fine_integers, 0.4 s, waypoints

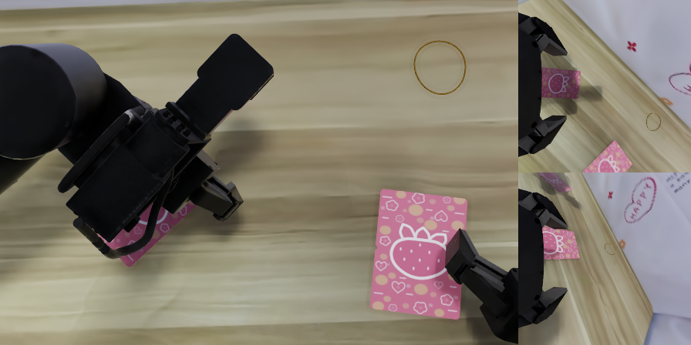R 270 -222 50, 76 18 -63, -14 -89 -43, 107. L 348 101 111, 30 -6 -95, -66 -73 -16, 107. Camera 164 6 857, 22 3 -98, 1 -100 -2
26955,-22156,4984,-25232,4467,-11219,10660,34761,10074,11068,-28365,11260,-4778,10660

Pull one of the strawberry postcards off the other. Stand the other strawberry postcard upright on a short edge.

26655,-19132,3496,-28822,3064,-5142,10660,33797,12801,5509,-28000,12137,-1866,10660
